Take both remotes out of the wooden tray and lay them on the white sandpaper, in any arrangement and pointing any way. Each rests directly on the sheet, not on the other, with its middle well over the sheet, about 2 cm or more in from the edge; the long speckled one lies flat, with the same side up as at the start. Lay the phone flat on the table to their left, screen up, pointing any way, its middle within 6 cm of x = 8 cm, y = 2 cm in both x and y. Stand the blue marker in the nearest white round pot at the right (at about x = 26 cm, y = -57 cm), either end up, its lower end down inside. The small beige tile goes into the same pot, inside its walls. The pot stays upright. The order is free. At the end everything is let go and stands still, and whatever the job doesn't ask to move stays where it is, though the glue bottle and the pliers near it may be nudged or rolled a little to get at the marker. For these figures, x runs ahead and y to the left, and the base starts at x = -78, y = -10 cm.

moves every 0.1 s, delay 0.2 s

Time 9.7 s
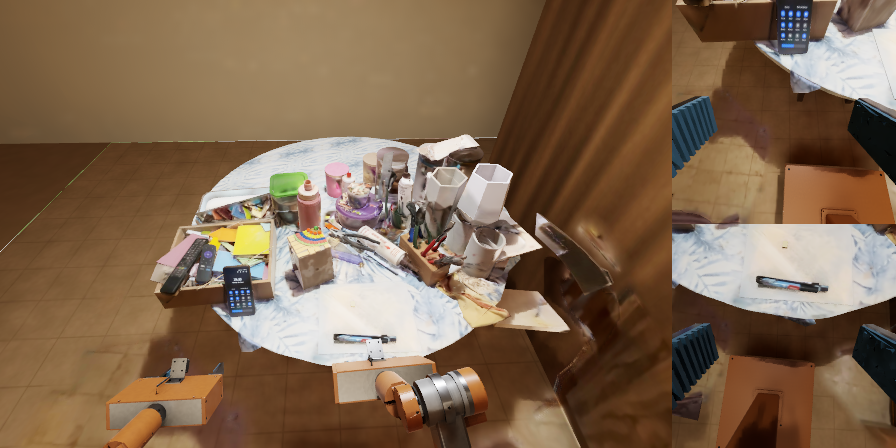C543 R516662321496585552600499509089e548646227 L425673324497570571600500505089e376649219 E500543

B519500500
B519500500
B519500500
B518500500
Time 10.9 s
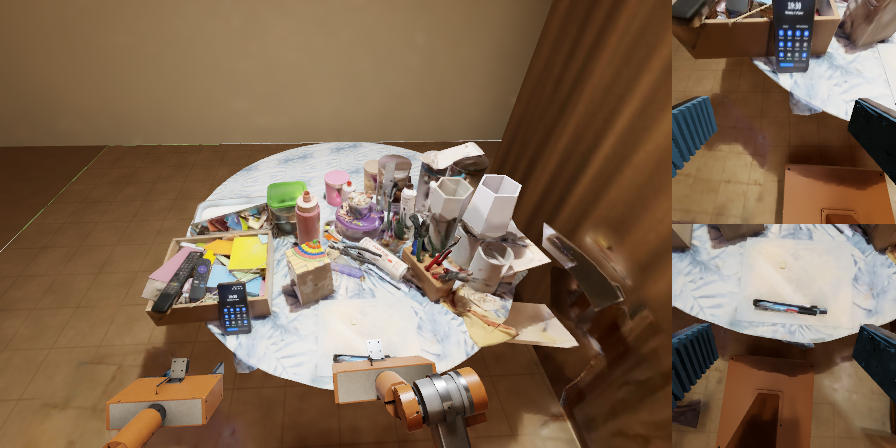C543 R515662321496585552600499510089e548646227 L424673323496570571600500506089e376649218 E500543

B518500500
B518500500
B518500500
B519500500
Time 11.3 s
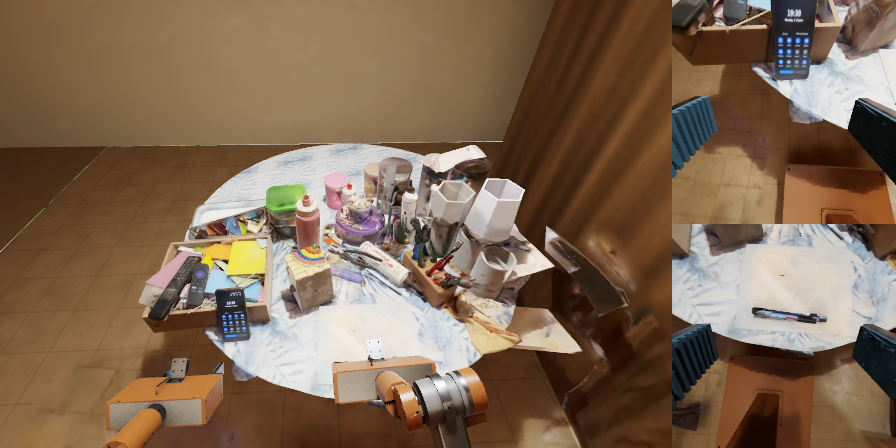C543 R513659324496585552600499509089e545643230 L422670327497570571600500505089e373646222 E500543

B519500500
B519500500
B518500500
B518500500
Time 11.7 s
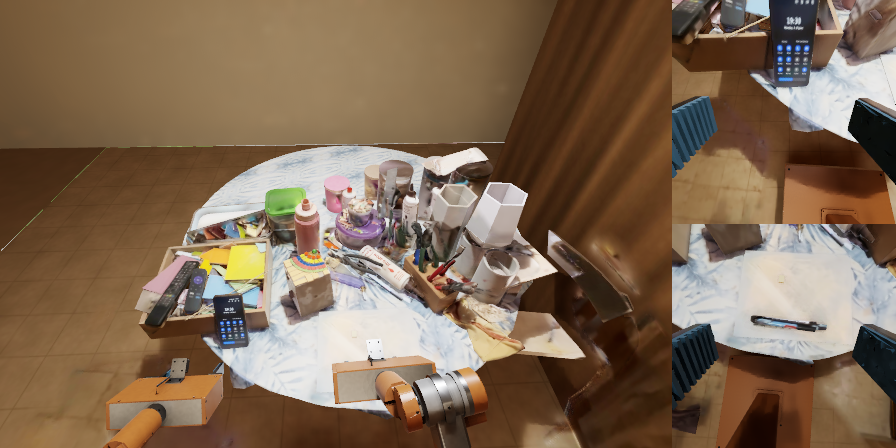C542 R517661321497585552600499508089e548645226 L426672324497570571600500504089e376648220 E500543

B518500500
B518500500
B519500500
B519500500
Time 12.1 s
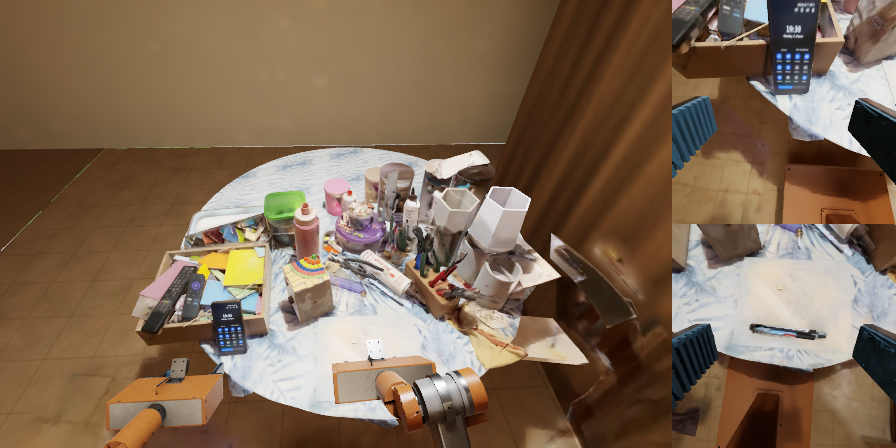C543 R518659322497585552600499508089e549643228 L427670326497570571600500504089e377646222 E500543

B519500500
B518500500
B518500500
B518500500
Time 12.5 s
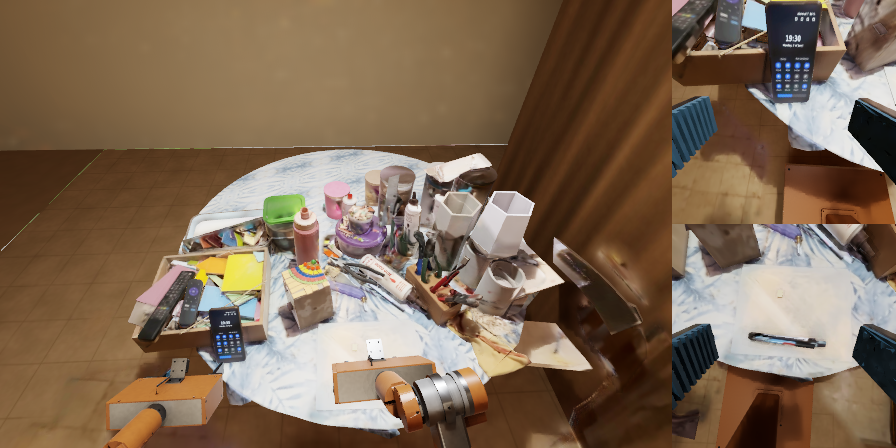C543 R517659321496585552600499509089e549643227 L427670325497570571600500504089e377646220 E500543

B518500500
B518500500
B518500500
B519500500
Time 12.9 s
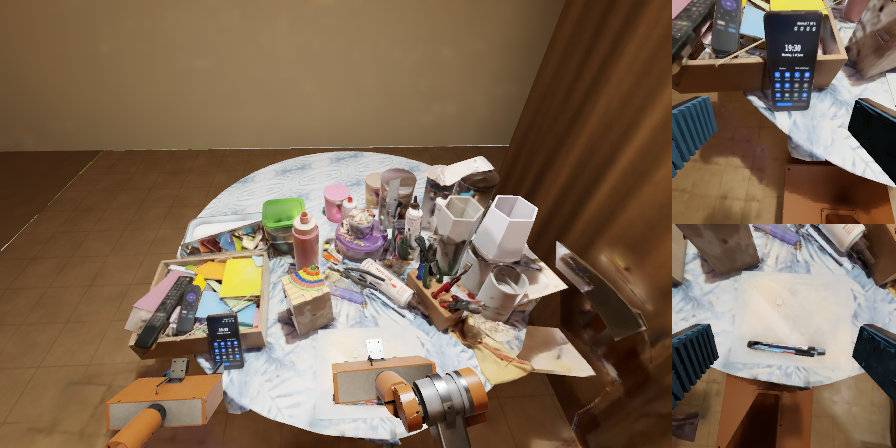C543 R515662321496585552600499509089e547646227 L424672324497570571600500505089e375648219 E500543

B519500500
B519500500
B519500500
B513500500
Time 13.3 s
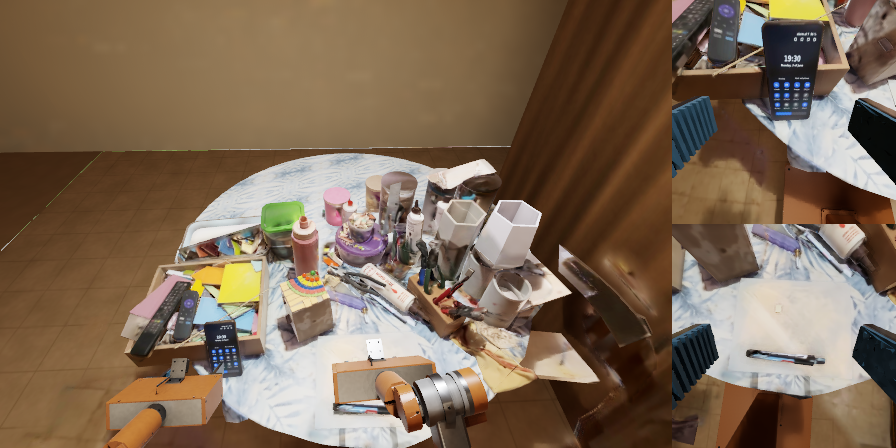C543 R515660322496585552600499509089e547644228 L424671325496570571600500505089e375647220 E500543

B508500500
hold
hold
hold
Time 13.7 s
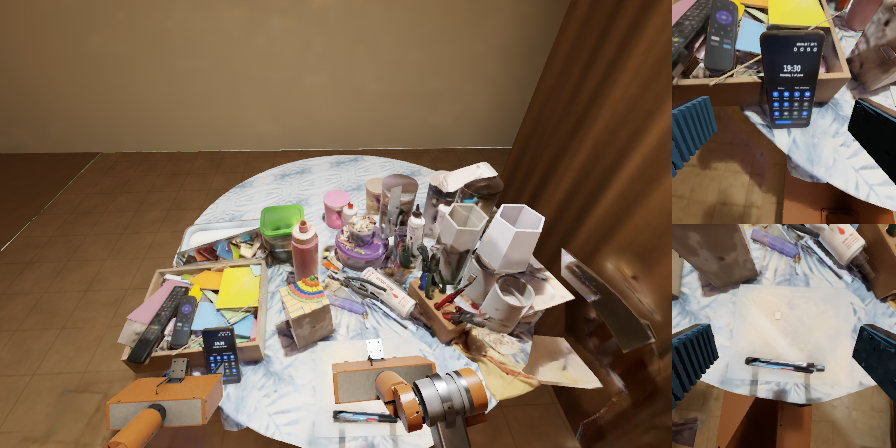C542 R515661321496585552600499509089e547646227 L424672324497570571600500505089e375648219 E500543

hold
R500503501e500500502
R498511506497500499500e500501508
R497522513494501498500e498501519
R497530519492501498500e499501526
R497536522490501498500e499500532
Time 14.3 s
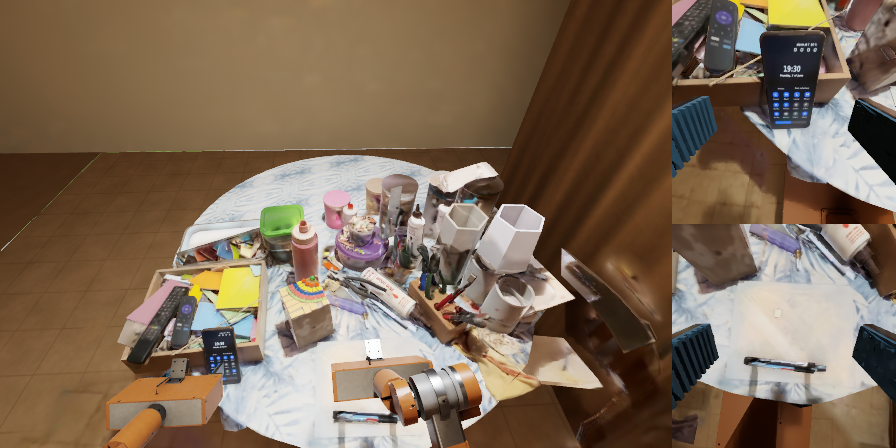C542 R514665322497587550600498509089e547646230 L424672324497570571600500505089e375648219 E500543

R497539524489502498500e498498537
R497541524487503498500e498496541
R498540522486503499500e498493543
R498535519486503499500e498491543
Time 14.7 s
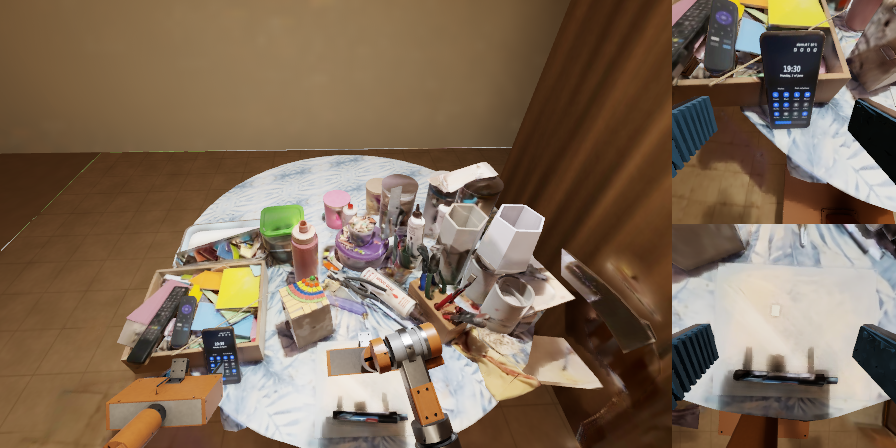C542 R513681331501594535600497507089e547645243 L424672324497570571600500505089e375648219 E500543

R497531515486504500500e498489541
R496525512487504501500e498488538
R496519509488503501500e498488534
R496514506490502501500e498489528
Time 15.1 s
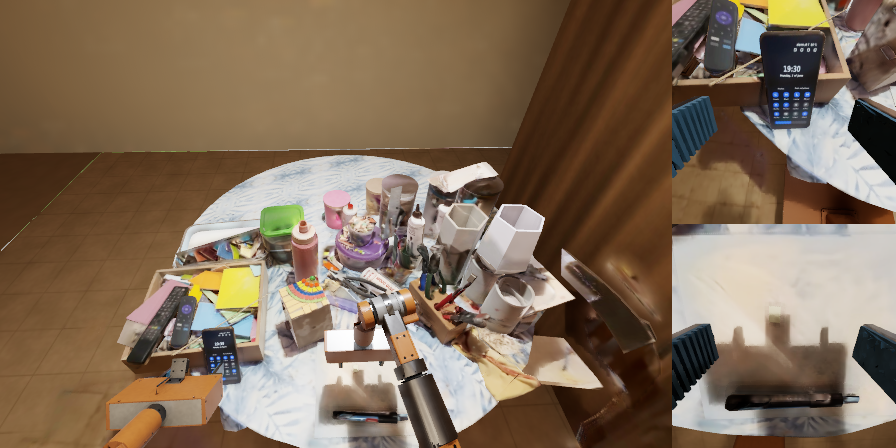C542 R512696338502599514600497502089e546642260 L424672324497570571600500505089e375648219 E500543

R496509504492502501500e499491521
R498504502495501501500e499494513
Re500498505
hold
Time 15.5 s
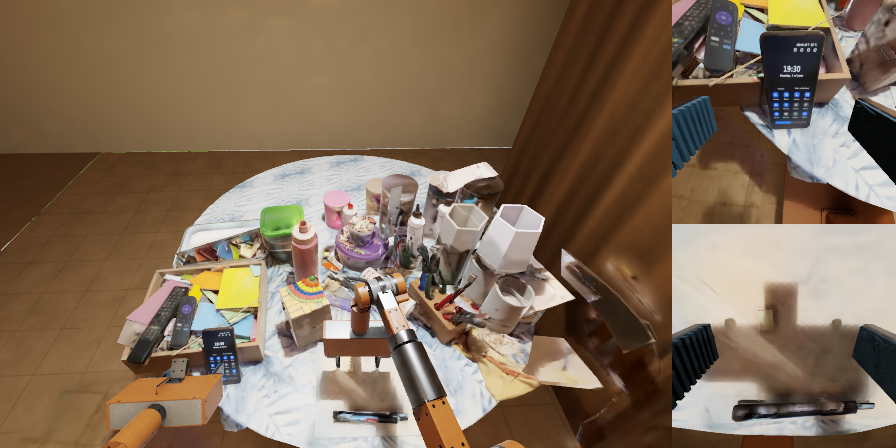C542 R510702340501600500600499499089e545638270 L424672324497570571600500505089e375648219 E500543

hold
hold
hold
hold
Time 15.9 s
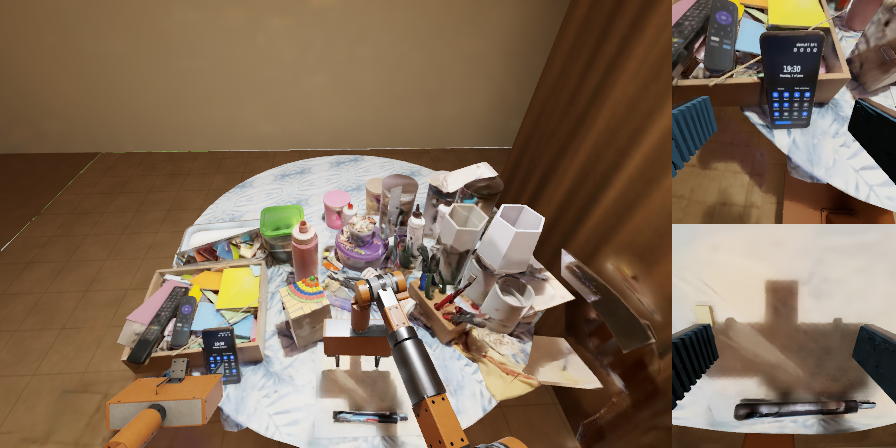C542 R510702340501600500600499499089e545637271 L424672324497570571600500505089e375648219 E500543

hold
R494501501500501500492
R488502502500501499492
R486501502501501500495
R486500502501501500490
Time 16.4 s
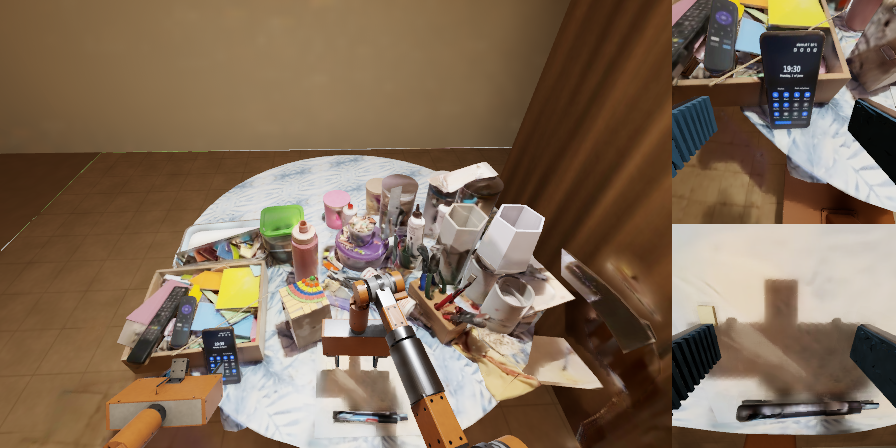C542 R509702340501600499600499498084e545637272 L424672324497570571600500505089e375648219 E500543

R487501501500501500491
R488501502500500500495e501496509
R491501501e503498509
R493500502500500499490
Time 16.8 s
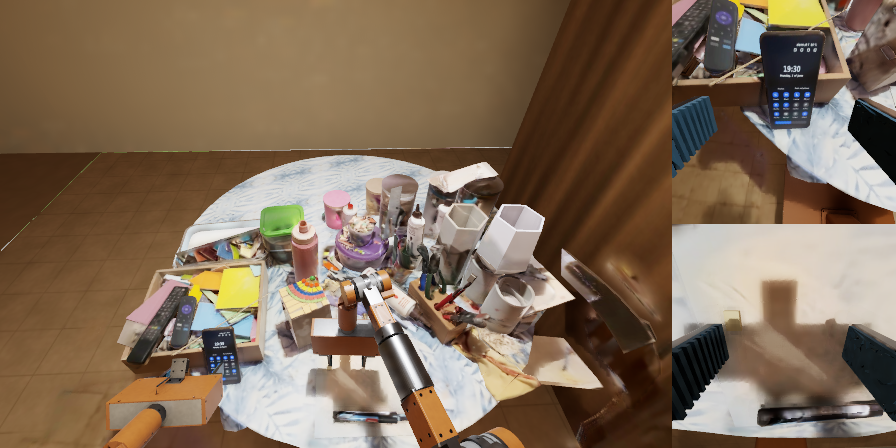C542 R503703341501600500600499497074e542634273 L424672324497570571600500505089e375648219 E500543

R492501502500501500490
R492500502500501500495
R494501501
R494500501
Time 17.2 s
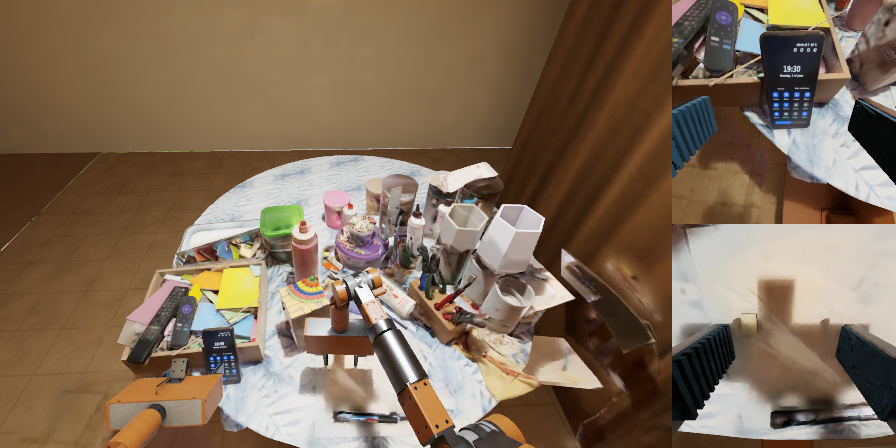C542 R500704342501600500600499496066e542633276 L424672324497570571600500505089e375648219 E500543

R494500500
R495500501e505500505
R496501501500501500491e506501506
R499501502501501500491
